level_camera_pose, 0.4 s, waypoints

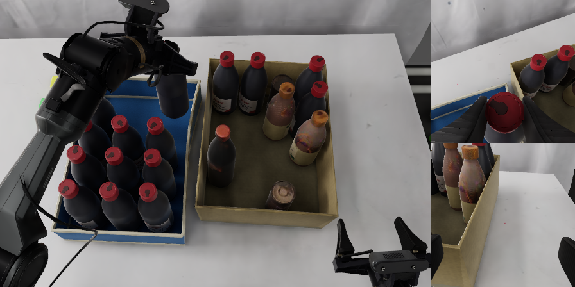R 290 699 190, -4 26 97, 100 -2 5, 100. L -84 534 461, 28 68 68, 92 1 -39, 30. Camera 865, 1 89 46, 100 -1 0
R572675298496526597600498505100 L479634365528568568592501461030

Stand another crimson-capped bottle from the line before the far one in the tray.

R573675298496526597600498505100 L459653365519569570596501473000
